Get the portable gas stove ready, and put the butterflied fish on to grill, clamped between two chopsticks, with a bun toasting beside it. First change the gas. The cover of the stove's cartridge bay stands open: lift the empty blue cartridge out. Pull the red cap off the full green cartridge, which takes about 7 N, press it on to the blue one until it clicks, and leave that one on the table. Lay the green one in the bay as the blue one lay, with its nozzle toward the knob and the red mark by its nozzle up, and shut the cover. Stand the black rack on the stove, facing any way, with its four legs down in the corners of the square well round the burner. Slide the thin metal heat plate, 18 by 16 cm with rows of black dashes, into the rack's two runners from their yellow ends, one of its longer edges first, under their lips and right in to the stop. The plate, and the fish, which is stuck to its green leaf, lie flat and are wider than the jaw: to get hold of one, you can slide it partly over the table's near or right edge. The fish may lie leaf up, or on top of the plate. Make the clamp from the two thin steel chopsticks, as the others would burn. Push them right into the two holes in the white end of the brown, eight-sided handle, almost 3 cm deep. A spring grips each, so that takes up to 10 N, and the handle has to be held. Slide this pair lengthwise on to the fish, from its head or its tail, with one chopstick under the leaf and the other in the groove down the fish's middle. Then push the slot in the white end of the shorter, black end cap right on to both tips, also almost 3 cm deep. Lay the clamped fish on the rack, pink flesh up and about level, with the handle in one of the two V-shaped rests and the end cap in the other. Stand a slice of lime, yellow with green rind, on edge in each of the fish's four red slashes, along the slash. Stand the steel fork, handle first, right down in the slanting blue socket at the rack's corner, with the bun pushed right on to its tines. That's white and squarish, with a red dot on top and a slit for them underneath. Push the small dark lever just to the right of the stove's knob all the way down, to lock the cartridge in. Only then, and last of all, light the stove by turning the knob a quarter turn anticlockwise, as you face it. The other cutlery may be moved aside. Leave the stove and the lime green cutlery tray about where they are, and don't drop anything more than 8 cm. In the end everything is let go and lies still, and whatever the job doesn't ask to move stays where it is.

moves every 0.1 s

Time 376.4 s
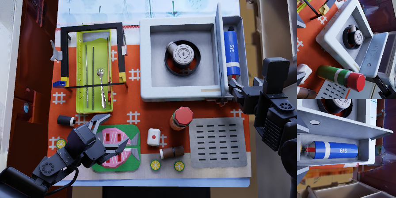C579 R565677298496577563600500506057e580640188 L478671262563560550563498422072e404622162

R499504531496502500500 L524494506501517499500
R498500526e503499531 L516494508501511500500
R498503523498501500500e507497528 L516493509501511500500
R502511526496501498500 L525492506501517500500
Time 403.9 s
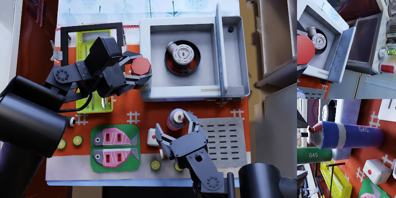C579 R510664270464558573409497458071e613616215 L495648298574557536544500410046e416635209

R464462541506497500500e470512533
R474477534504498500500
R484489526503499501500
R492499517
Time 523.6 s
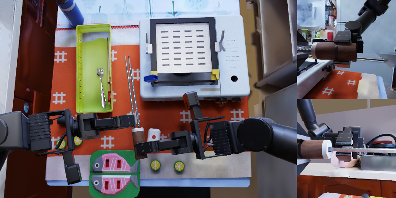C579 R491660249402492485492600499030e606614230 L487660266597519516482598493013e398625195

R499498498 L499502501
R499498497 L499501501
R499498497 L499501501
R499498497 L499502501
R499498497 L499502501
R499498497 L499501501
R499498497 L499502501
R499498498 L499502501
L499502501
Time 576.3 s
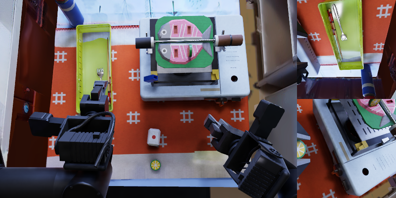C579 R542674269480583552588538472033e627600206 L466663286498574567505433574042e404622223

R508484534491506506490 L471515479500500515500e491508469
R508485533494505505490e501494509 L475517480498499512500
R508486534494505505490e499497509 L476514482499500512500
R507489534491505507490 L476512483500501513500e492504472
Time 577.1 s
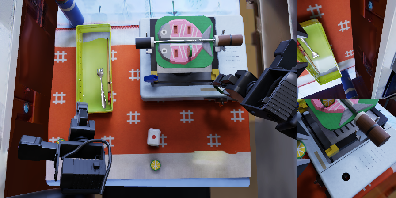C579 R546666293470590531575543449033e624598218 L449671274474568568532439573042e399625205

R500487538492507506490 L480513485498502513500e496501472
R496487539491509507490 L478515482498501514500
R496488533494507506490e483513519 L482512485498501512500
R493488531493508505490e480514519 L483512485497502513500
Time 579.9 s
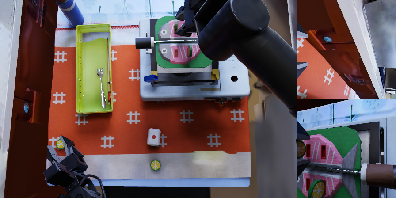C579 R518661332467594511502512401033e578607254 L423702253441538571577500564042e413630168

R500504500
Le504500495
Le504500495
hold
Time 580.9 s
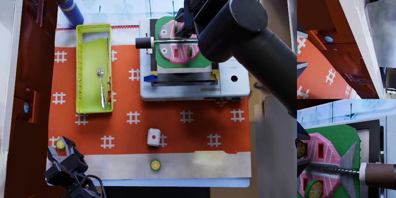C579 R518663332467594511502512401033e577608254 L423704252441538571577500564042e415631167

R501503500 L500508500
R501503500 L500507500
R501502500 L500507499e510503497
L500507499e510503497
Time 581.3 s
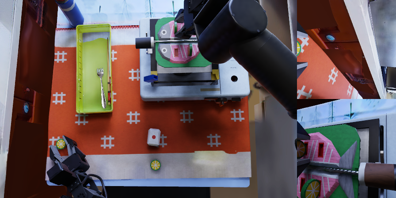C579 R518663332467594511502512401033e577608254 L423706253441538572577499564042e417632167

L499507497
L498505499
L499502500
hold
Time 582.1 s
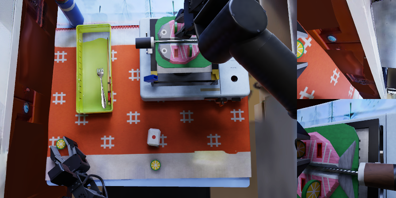C579 R518664332467594511502512401033e577608254 L423707252441538571577499564042e419633167

hold
hold
R500500500500501500514 L499502499500500501460
R500500500500501500510 L499502499500500501460
R499500500500500500509 L500502500499500500468
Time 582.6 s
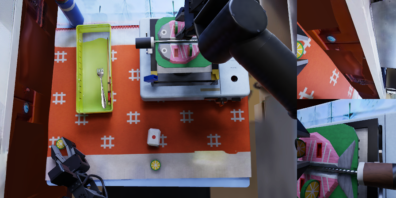C579 R519664332468594511501512401041e577608254 L423707252441537572577499564033e419633167

L500502500499500500468
L500502499499500500468
L500502499
L500502499
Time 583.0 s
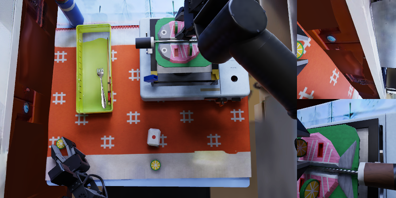C579 R518664332467594511501512401042e578608254 L423707252441537572577499564033e418632166

L500502499
L500502499
L500502499
L500502499
L500502499
L500502499
L500502499
L500502499
R503486499 L501478500499500498490
R505471498 L501454501498499497490
R506472495504494499500 L504451505498499491490
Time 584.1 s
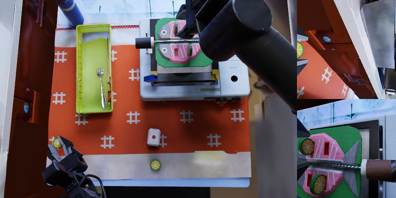C579 R519657331467594511503512401042e580607254 L424697253441541570576498565033e412628165

R505482491508489498500 L508461508496499486490e478480486
R505493490506491498500 L507473507497499489490e491487487
R503501487507489497500 L507474507497497487490
R502505484509486496500 L509473508495497484490
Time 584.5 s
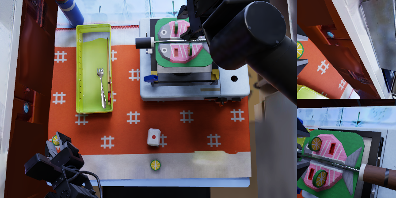C579 R520654327468593516520523405042e587607251 L427686256449557565572487568033e406623162

R503509481510484496500 L513466515495498482490
R504509481510484497500 L515468516495499482490e491494502
R504509480509485496500 L519470519496500483490e499500503
R503509480509485496500 L522474518495499483490
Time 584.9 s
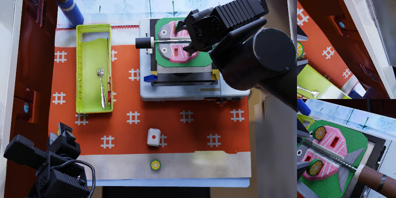C579 R520657319468592524544536418042e597608245 L436675262467576556565475571033e402621164

R502507486506490498500 L515482514498500489490
R504508486506491498500 L516482518499501490490
R502507483508489497500e518496489 L523486518496502487490
R502508483506491497500 L520483520498501489490e510513513
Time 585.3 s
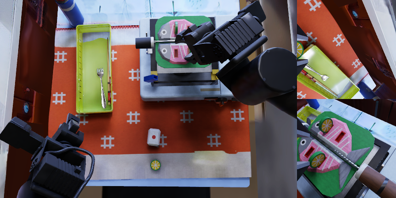C579 R521659314468591528555542427042e602607241 L443670267479582554563469571033e403624170

R502508483507491498500 L521485519498502489490e514515513
R502507482508490498500 L526487520496502487490
R503510479507490497500 L524486522498502489490
R502509479507491497500 L525487523498502489490
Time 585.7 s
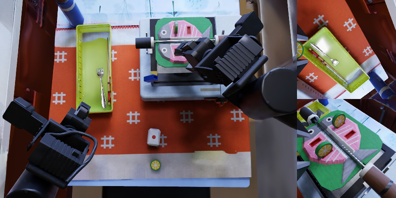C579 R521661308467588534565548441042e608606237 L453666274495587549560463571033e408630177

R501510478507491498500 L528490521496503489490
R501511477508490498500 L530490524497503488490
R502511476508491498500 L530490524496502489490
R501511475507491498500 L530491523495500490490
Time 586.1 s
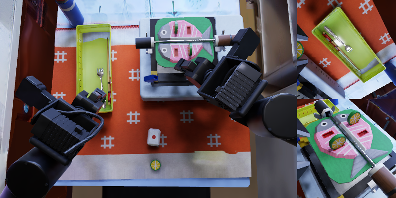C579 R521664300464584541573552457042e612606231 L465663281511590543555459572033e413635188

R501511475507491498500 L532490524496500489490
R502508483504494498500e507504486 L522493516497500492490e504502527
R501509481505495498500e506505485 L520493516496498494490e492494536
R500508479508493499500 L525493519494498493490
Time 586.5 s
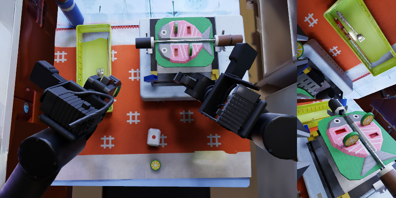C579 R521667293462580546578554470042e615607226 L476660288522590537548457576033e416636201

R500513471507491499500 L530491523493498492490
R502510480504495499500 L518493516496498496490e494488538
R501510479505495498500 L518493517496496497490
R499509476509492498500 L524494519492494495490
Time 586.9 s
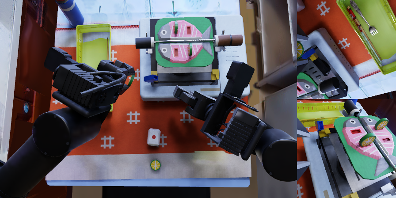C579 R520670285459576551582555484042e618607221 L485659294528591529540461583033e417632217

R499513471507492498500 L527492520492494495490e508483547
R499514469509491497500 L526490522491492496490e510478551
R497514467512490496500 L528490523489490496490
R498513473506493497500 L520490519494493498490
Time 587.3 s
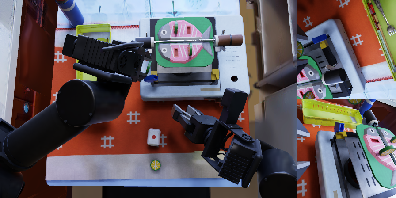C579 R519675275455570556585552503042e620608215 L496656302532593520527471592033e423625235

R496513472507493497500 L521492517492493498490
R494511471513490496500e500510481 L525495517487489497490e525476538
R491518462512489495500e497513478 L529490524488487498490
R490518464512490495500 L529488525488487498490
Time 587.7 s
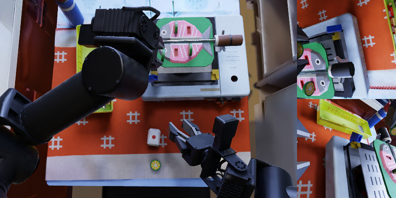C579 R516678264451561562586544525042e619611209 L505654308533594508511488599033e433618247

R488516465513490495500 L529498520487488497490
R487516466514490494500 L526507520489489498490
R485515468514491493500 L516521511493493499490e520491508
R485515469514491493500 L506530504497498499490e504499501
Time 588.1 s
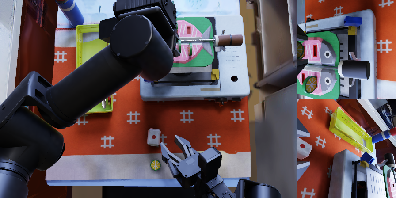C579 R511683252447551568585528545042e615617205 L515659314536593500499500600033e446613253

R484514470514491494500 L497521501
R484514471514491493500 L496509499
R483515471514491493500 L499502500
R484516473513492494500e484516487 Le492490507
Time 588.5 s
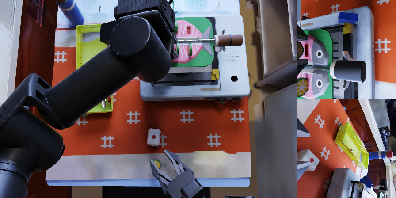C579 R504688242442541571579508560042e610623202 L515663314536593499499501600033e445613253

R491513481508495496500e490510489 Le491489508
R497516490502498498500 L494498503
R499517497501499499500 L497498501
R498517497
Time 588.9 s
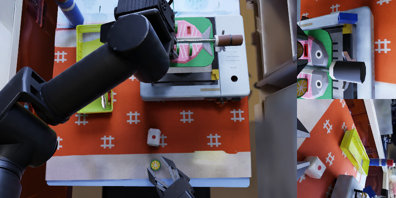C579 R502694238441539571577502563042e606627200 L514663314536593500499501600033e443611254

R498514497501499500500
R499511497
R500510497501500499500
R499508498
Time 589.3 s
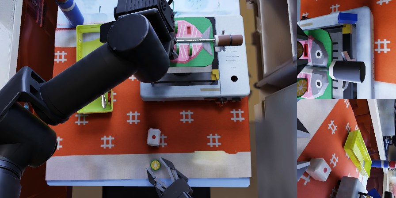C579 R502699237440538571577501564042e603629199 L514663314536593500499501600033e443611254

R499506498
R499506499
R499506498501499500500 Le498496503
R499506499 Le498496503
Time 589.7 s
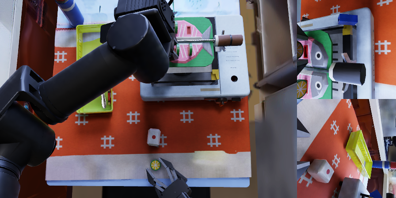C579 R501701237440537571576500565042e601630198 L514663314536593499499501600033e443610255

R500504499 L499500502
hold
hold
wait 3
R501504500 L500503501
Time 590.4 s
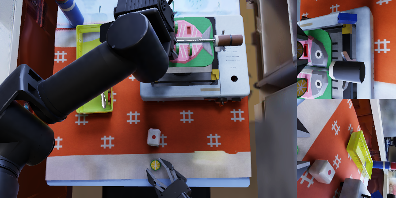C579 R501702236440537571576500565042e601631198 L514663315535594500499501600033e442610255

R501508500 L500506502
R501509500 L500507501
R501508500 L500505499
R501507500 L501504499
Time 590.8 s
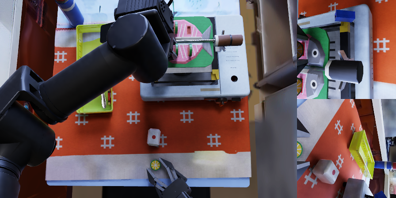C579 R502705236440537571576500565042e599632198 L514665315535594500499501600033e443610255

R501506500 L501502500
R501506500
R501507500
R501505500
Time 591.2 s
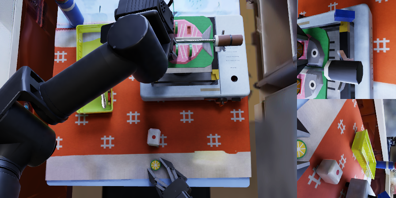C579 R502707236440537571576500565042e598632197 L514666315535594500499501600033e443611254

hold
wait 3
L500501499
L500501498
L500501498
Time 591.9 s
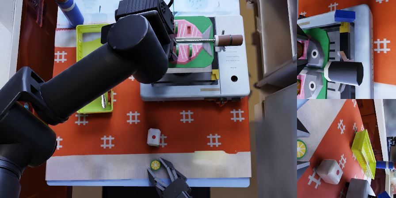C579 R502707236440537571576500565042e597633197 L514666314536593499499501600033e443611254

L500501498
R500501500500500500460 L499501499501499500514
R500501500500500500460 L499501500501500500511
R500501499500500499468 L499500500500500500509
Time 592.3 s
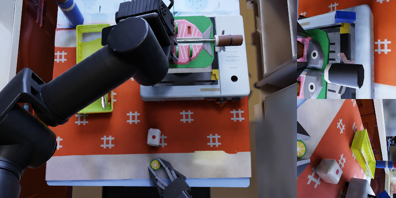C579 R502707237440537571576500564033e597633197 L514666314536593500499500600042e443611254

R501501499499500499468
R501501498499500499468 L498500501
R501501499
R501501499
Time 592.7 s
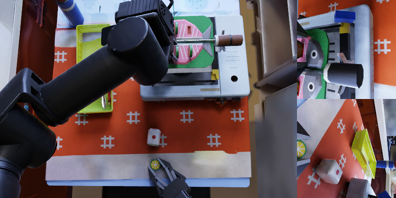C579 R502707237440537571577500564033e599632198 L514666314536593500498501600042e442611254

R501501499
R501501499
R501501499
R501501499
R501501499
R501501499
R501501499
R501501499
R503478501499501500490 L497485500
R504455503497502501490 L495471500
R508452513492506505490 L491468501506507499476
R513464520488509506490 L486474501510513499476
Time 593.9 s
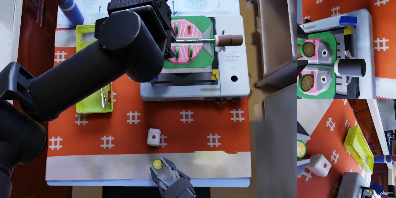C579 R505695239444543571580508559033e607626199 L511657314537593501505497600029e437609255

R516473523487511506490 L481487499511515499483
R516476523487511506490e518484499 L483493499512516498500
R516479523486511506490e516485499 L481499497511516498500
R516479522486511506490 L479501496509516499500
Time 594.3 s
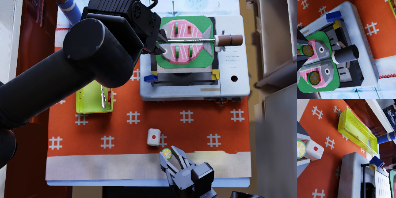C579 R511687247451554568587526541033e614620200 L504653314540591507528480594019e424609252

R515478522486511506490 L476505494508517502500
R515478524487511506490 L474508493507517503500
R515477526488511506490 L471512492506517505500
R515477526487512505490 L469515491505518506500
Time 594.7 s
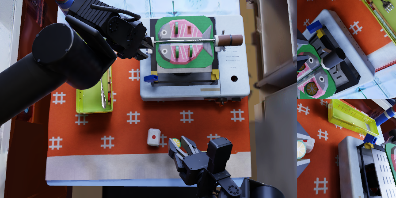C579 R518681255458566562590540519033e619614202 L494656311538592506552473581019e413607248

R513477527488512505490 L468517491504518508500
R511476528489512505490 L465518492503516509500
R507484519494507503490 L478511495502509506500
R506483521494507503490 L479512494501509506500
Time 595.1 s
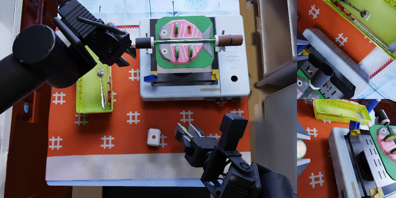C579 R522675263462573557589547499033e621611206 L483662308529596503569476568019e406604245

R509484522489510503490 L475516491502514508500
R507482522495507502490 L477514494501509507500
R505482523495508502490e499500506 L478515494502509506500
R507483525490511503490e496502509 L476518492503514508500
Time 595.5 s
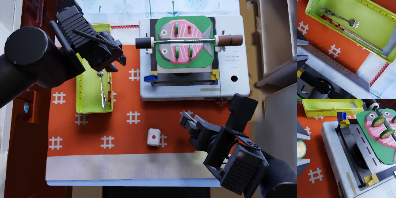C579 R525670271467580551586547480033e620610209 L474668305520598502582482554019e403602244

R503483523494508503490 L479516494501509507500
R503483525494508502490 L481516494502509506500
R504483529491512502490 L477521493504513508500
R502482527495509502490 L481518493502510506500e494492500
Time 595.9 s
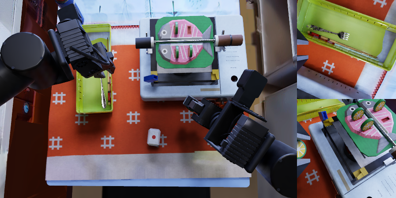C579 R527665280471585545580547463033e618611215 L466675302511599503591489540019e401601243

R500484525495508502490 L485519494503509506500e496494500
R502485528491511502490 L482524495506512507500
R501485527495509502490 L486522493503510506500
R500486525496509502490 L488525492503508505500
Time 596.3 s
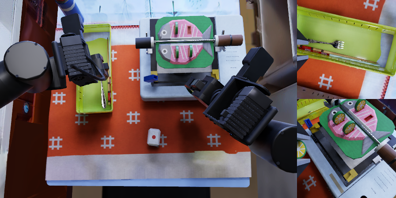C579 R528661290475589538573543446033e612613222 L459684301502599511597495525019e399600242

R501489524493511502490 L489530494505510505500
R500487525494510502490 L489531490503510505500
R500489523495509503490 L494533493501505503500
R500490522494509503490 L499536497
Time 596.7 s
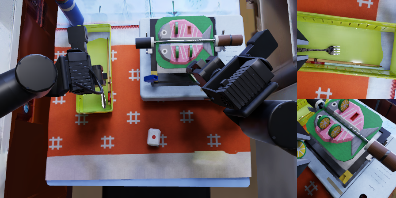C579 R528658297477592532564539434033e608615227 L456695300499599514599499516019e400602241

R501491523494510503490 L501539496500501501500
R500492517497506502490 L501527496
R500492520495509503490e493491519 L503513495e506510497
R500491527491513505490e488489526 L502503498e502506497
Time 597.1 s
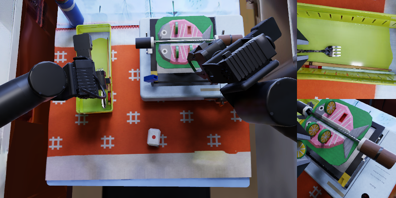C579 R528656305476594526552535422033e603614233 L456704299498599515599500516019e404606241

R500488534491515505490 L502502498
R500489533491516505490 L502501499
R499490532491516506490 L502501499
R499491531491515507490e483486524 L502501499
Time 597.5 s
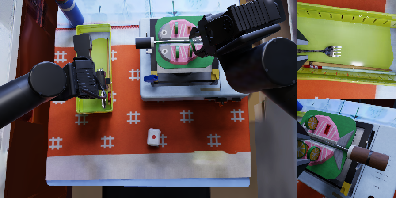C579 R528653317473595517530525408033e595612242 L456704299498599514599500516019e404607241

R499492531491515507490e485482525 L502501499
R501491533492516505490 L502501499
R499498529493514505490 L502501499
R498504523493511504490 L502501499
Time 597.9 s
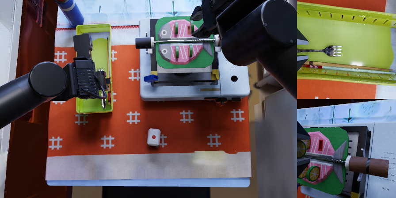C579 R528653328469594511509515402033e588608250 L456704299498599514599500516019e404607241

R500506517495509503490e489490512
R499507509498504502490e496493506
R502508504
R501510501
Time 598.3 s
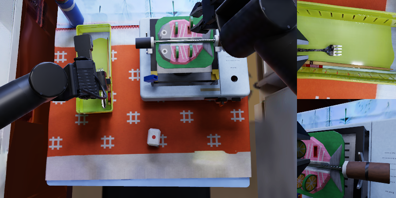C579 R528656332467594510503512401033e585606252 L456704299498599514599500516019e404607241

R500510499
R499508499
R499507499
R499506500
